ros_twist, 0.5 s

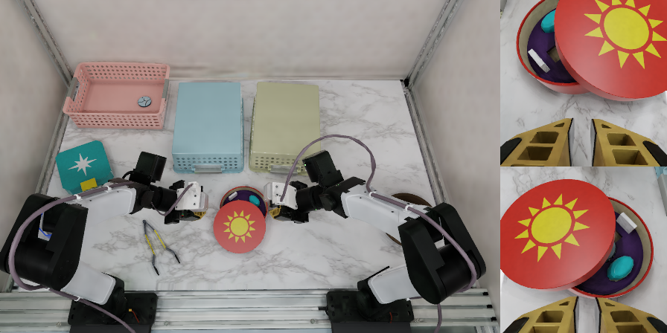R 230 -79 81, 11 71 -70, 99 0 15, 13. L 239 104 61, 8 -74 -66, -99 3 -16, 12. Camera -170 -2 969, 51 -2 -86, -1 -100 1

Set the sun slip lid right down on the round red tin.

right_twist: {linear: {x: -0.102, y: -0.028, z: -0.054}, angular: {x: 0.01, y: -0.17, z: 0.02}}
right_gripper: {position: 0.012}
left_twist: {linear: {x: -0.099, y: 0.008, z: -0.024}, angular: {x: 0.01, y: -0.21, z: -0.02}}
left_gripper: {position: 0.012}
